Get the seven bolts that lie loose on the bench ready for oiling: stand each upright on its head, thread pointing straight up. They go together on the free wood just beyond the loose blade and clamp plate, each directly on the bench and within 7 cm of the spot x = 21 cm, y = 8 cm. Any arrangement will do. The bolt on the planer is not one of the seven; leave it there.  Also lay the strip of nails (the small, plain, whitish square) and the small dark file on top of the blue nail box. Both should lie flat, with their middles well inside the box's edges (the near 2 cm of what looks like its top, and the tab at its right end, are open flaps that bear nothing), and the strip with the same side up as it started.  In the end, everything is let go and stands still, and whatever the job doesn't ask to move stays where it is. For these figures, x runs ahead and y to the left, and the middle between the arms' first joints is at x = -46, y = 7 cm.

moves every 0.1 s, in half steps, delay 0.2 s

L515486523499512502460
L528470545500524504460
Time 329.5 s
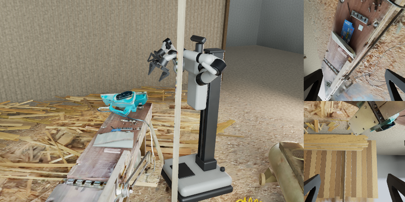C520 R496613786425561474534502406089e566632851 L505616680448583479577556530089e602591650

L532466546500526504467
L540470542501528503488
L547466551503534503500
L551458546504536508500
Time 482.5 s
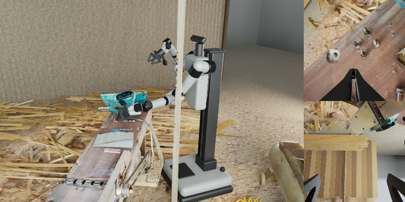C520 R496613786425561474534502406089e566632851 L436693684427556538560528575004e549654715

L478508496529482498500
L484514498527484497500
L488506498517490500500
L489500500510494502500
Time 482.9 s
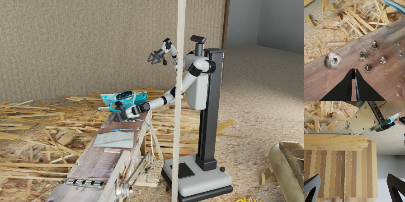C520 R496613786425561474534502406089e566632851 L433696684423550540551511585004e547652713

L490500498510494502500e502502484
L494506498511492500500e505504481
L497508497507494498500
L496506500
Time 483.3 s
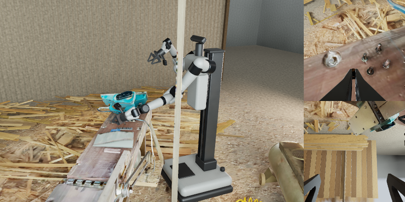C520 R496613786425561474534502406089e566632851 L431698684421548539547504588004e546650710

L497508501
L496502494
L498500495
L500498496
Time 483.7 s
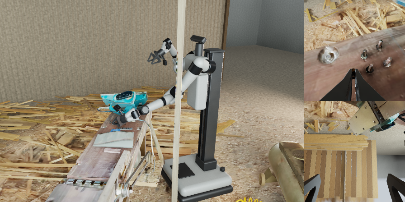C520 R496613786425561474534502406089e566632851 L431700685421548540546502589004e546650708

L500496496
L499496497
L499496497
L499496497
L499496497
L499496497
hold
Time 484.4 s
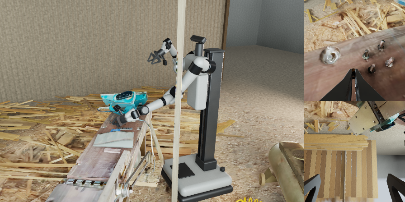C520 R496613786425561474534502406089e566632851 L431700685421547539546502589004e546650708

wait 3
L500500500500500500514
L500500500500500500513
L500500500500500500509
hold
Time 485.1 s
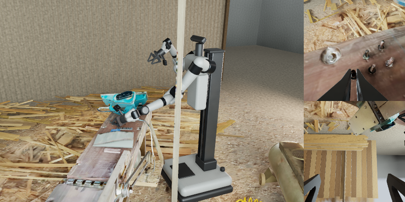C520 R496613786425561474534502406089e566632851 L431700685421547539546502589015e546650708

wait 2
L508488496
L515474493
L513478500
L501484520
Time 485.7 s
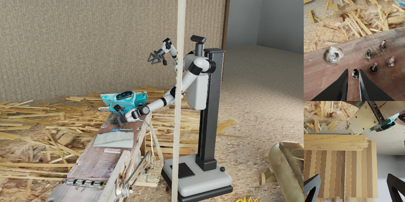C520 R496613786425561474534502406089e566632851 L433698681420547537544503590016e547651709

L498492518
L500500513e506506496
L501502509e507506492
L502502505
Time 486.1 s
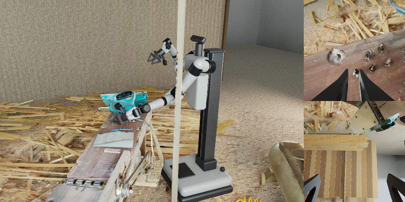C520 R496613786425561474534502406089e566632851 L432695684421547539546503589016e548653711

L504504500
hold
hold
L499500504
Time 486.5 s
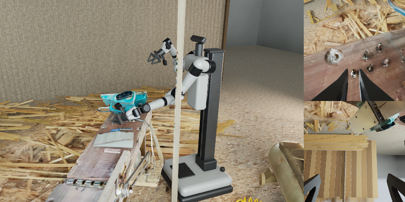C520 R496613786425561474534502406089e566632851 L433696683421547539545502589016e548653711

hold
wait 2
L499498502497502501500e501500498
L497492503490506503500e499498497
L493486506479514505500e498496495
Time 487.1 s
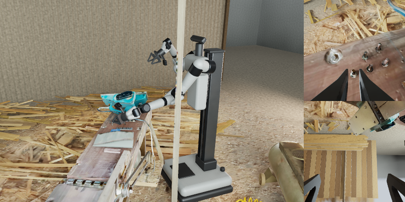C520 R496613786425561474534502406089e566632851 L433696684421547539546503589016e548653711

L491478507468524507500e497496490
L491472514460532509500e496494488
L491468520452538510500e496494488
L497478531446542508500e498496489
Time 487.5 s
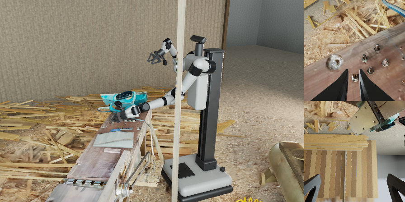C520 R496613786425561474534502406089e566632851 L431691685424551540557522579016e548653710

L503486531442548506500e499496487
L512494530439552503500e497494484
L516496525435554502500e495492483
L526508529435558497500e497492486
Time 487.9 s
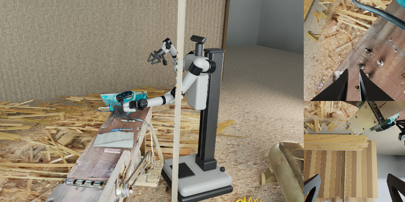C520 R496613786425561474534502406089e566632851 L431688691435564540575551542016e547652707

L534520517434558493500e495490483
L539524504436556489500e496490482
L544528495436554487500e497490484
L547528483440552484500e497492484
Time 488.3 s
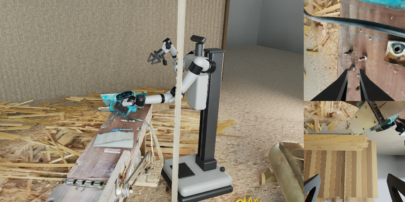C520 R496613786425561474534502406089e566632851 L438692697452583529583554483016e547650704

L548528475445546482500e497490486
L545522465451540482500e499492487
L541520468458534482500e500494489
L536514466465528485500e499496491
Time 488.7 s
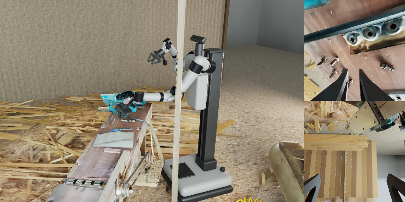C520 R496613786425561474534502406089e566632851 L447697693469595508573529439016e546648701

L527510472473520488500e500496494
L516504480483512494500e500498496
L507500492492506497500e501500498
L504502495
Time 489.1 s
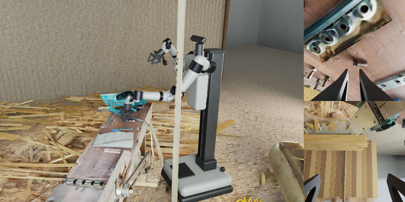C520 R496613786425561474534502406089e566632851 L452700689477597494565511425016e546647700

L503502497
hold
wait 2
L501504496501494498518
L505508493501486496518
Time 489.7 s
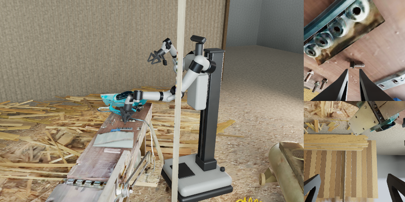C520 R496613786425561474534502406089e566632851 L453700688477597493565510424016e546647700

L501512496503488497511
L501516503503494499500
L500516500
L497516501
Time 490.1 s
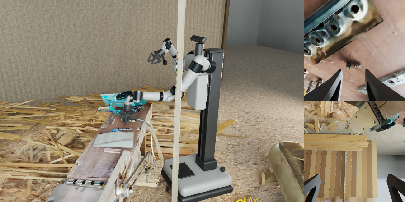C520 R496613786425561474534502406089e566632851 L453701687479597491569508428032e546648700

L500514504
L500506500
hold
hold
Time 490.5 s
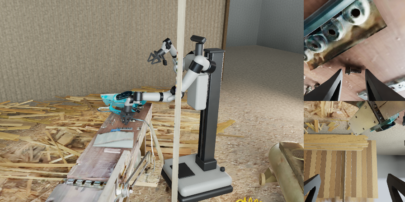C520 R496613786425561474534502406089e566632851 L453703687479597492569509428032e546648700

hold
L500504500502500501485
L500506500502500501485
L501504498500500500491
hold
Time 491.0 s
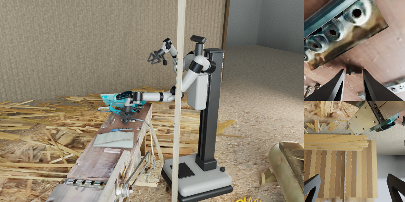C520 R496613786425561474534502406089e566632851 L453703688479597492569510428022e546648700

L503488499
L503472499
L500470500500500500506
L495474507
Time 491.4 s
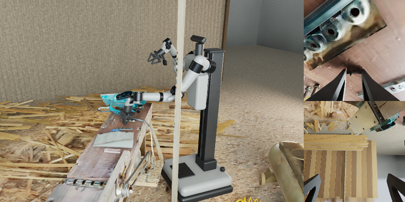C520 R496613786425561474534502406089e566632851 L454702686480598491569507428022e546648700

L497486508
L499492504
L499496502
L499496504
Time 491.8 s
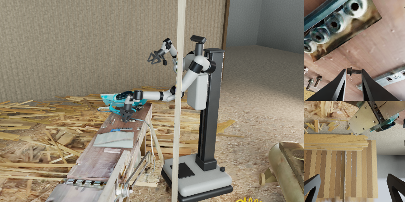C520 R496613786425561474534502406089e566632851 L453699687479597491569508428022e546648701

L499496502
L499496504
L500498504
hold
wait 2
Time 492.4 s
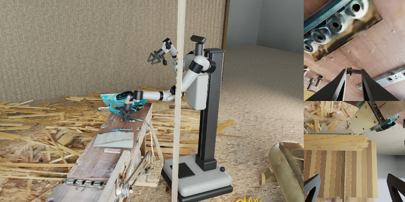C520 R496613786425561474534502406089e566632851 L453699687479597492569509428022e546648702

hold
L500500500502498501500e500500500
L496498499503494503500e503502499
L492496497507488505500e504506500
L488496498508482507500e507508498
L485496494511478510500e511514500
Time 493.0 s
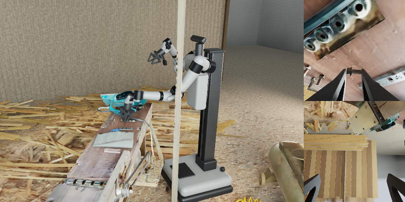C520 R496613786425561474534502406089e566632851 L452698688477597494572513432022e547649702

L486498493513474511500e515518499
L486498493517468513500e517522500
L485494494520466516500e521524501
L486492493522464516500e523526502
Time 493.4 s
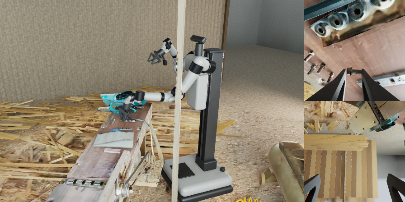C520 R496613786425561474534502406089e566632851 L449697686470595499583526451022e549652702

L489494490524460515500e525526501
L492494488527458514500e525526501
L496494488529458515500e529528502
L501494485529456515500e531528503
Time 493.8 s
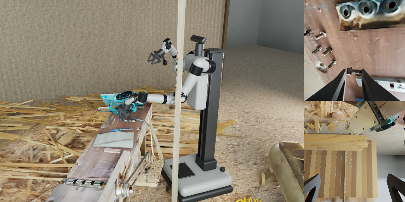C520 R496613786425561474534502406089e566632851 L447695684461592505589539479022e553657703

L507498486532456512500e532530505
L513502488533456510500e532528505
L517504489533456508500e534528506
L522506493535458509500e536526507
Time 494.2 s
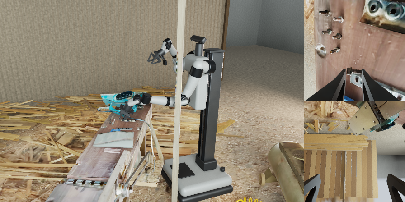C520 R496613786425561474534502406089e566632851 L448693681451586511586547518022e559662704

L526508493536458507500e536526507
L531514497535460502500e536524507
L533516502534464500500e533522508
L537516505534466500500e533520508
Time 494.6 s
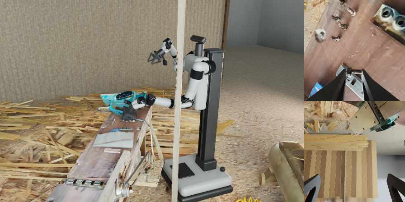C520 R496613786425561474534502406089e566632851 L453694680443580517573540555022e566667706

L537518509533468497500e533518508
L536522511532470495500e531516507
L536520513527474495500e527514508
L533518514525478494500e527514508
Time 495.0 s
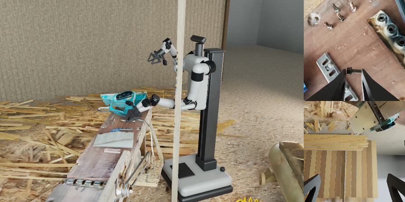C520 R496613786425561474534502406089e566632851 L461697682440576525557519580022e572671708

L530518517524480494500e523510506
L526514516519484494500e522510504
L523510513514488497500e518508502
L516510508510490497500e514506503
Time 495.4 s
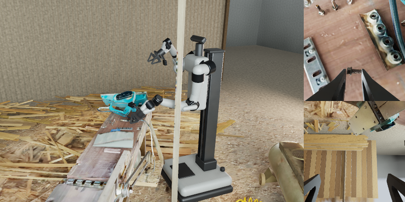C520 R496613786425561474534502406089e566632851 L466699685439574529548504588022e576673709

L511508506505494498500e508504501
L503504503e504502500
hold
hold
